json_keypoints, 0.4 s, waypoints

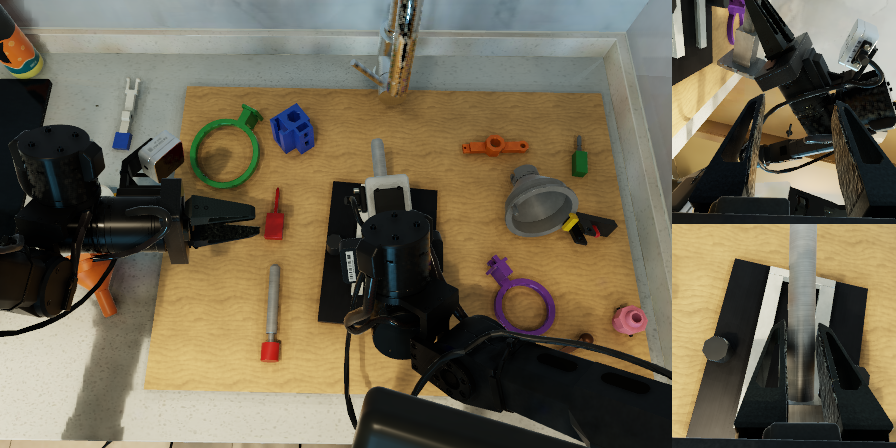R 426 64 111, 75 21 -62, 34 -94 8, 16. L 358 206 186, 34 -93 -17, 16 -13 98, 36. Camera 194 62 706, 34 10 -93, 27 -96 0
{"right": {"points": [335.7, 38.7, 185.1, 420.3, 81.2, 109.1, 432.3, 47.5, 112.1]}, "left": {"points": [318.0, 316.9, 206.3, 362.7, 202.2, 213.2, 353.8, 209.3, 157.9]}}

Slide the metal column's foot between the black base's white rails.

{"right": {"points": [309.3, 16.3, 186.2, 402.4, 79.9, 144.0, 413.5, 64.1, 149.1]}, "left": {"points": [317.9, 317.0, 206.4, 362.7, 202.3, 213.7, 353.6, 209.4, 157.7]}}
